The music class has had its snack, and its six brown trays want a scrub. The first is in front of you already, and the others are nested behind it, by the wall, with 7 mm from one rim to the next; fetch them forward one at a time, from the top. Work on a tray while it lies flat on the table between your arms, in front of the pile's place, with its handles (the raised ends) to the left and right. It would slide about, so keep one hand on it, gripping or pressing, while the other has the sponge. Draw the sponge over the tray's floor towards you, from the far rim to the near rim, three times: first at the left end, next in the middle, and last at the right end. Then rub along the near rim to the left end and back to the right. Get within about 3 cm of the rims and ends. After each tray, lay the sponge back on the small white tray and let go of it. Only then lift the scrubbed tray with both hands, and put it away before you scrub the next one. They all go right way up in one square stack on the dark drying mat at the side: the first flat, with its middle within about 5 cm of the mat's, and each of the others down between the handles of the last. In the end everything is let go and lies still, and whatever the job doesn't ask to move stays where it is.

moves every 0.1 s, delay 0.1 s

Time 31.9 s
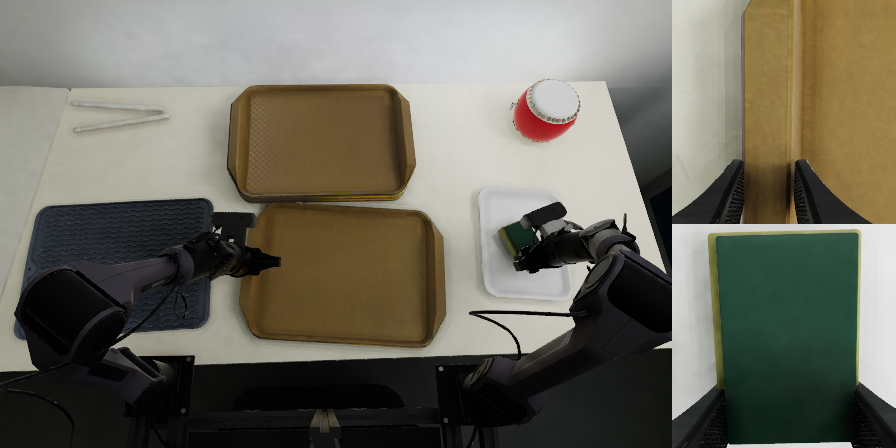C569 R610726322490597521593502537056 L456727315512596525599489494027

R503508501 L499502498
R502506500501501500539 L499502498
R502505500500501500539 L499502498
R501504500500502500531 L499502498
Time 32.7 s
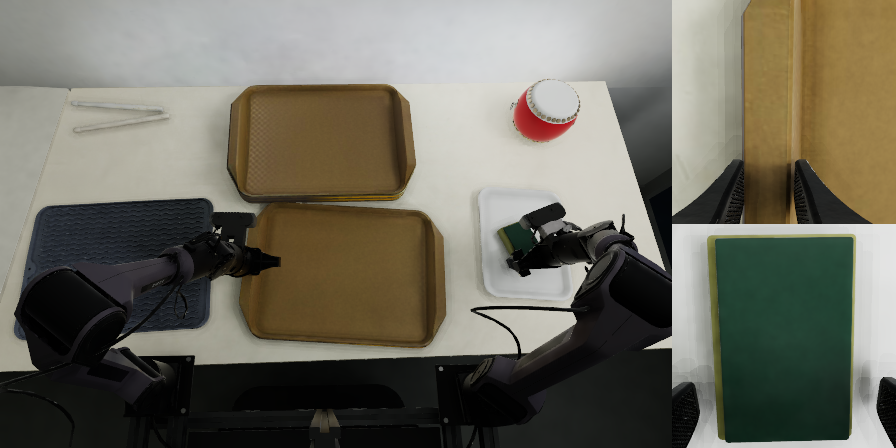C569 R611728322490597522593501537094 L456727315512596525599489494027

L499502498
L499502498
L499502498
L499502498
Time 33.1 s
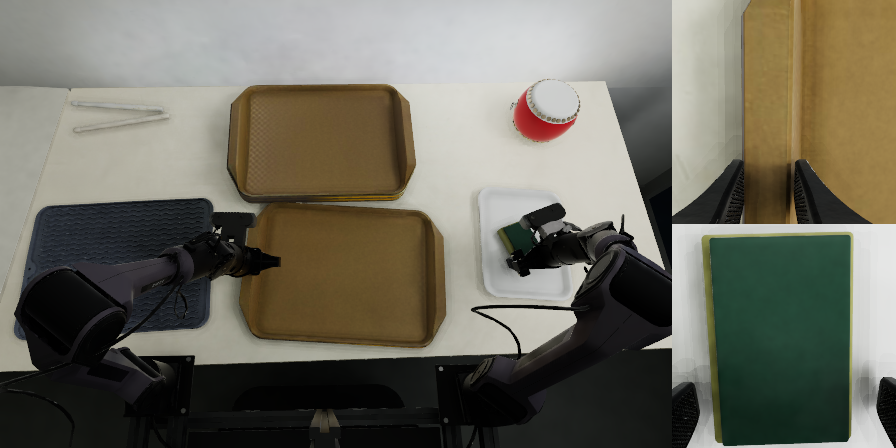C569 R611728322491597522593501536094 L456727315512596525599489494027

L499502498
L499502498
L499502498
L499502498
L499502498
L499502498
L499502498
L499502498
L499502498
R500486500500501502500 L499502498
R499472499499503503500 L499502498
R489468497499506506500 L499502498
R479469496499507508500 L499502498
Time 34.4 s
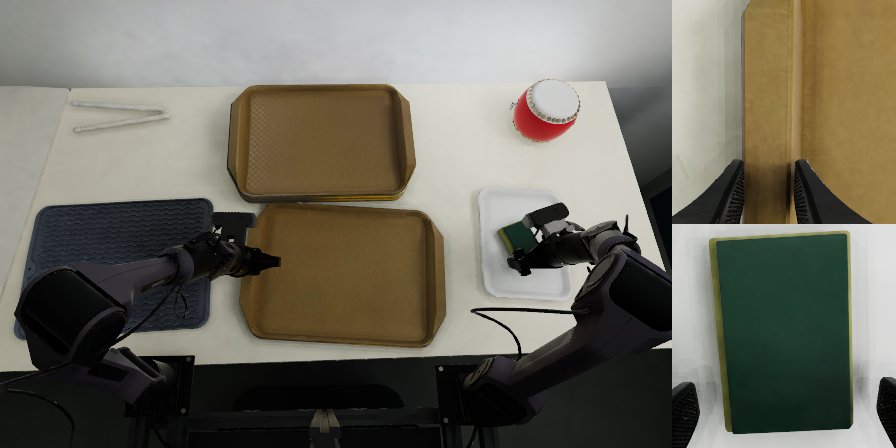C569 R610724322488597521595505532094 L456727315512596525599489494027

R469480493498507509500 L499502498
R462488491498507509500 L499502498
R456494490498507509500 L499502498
R456495490498507509500 L499502498
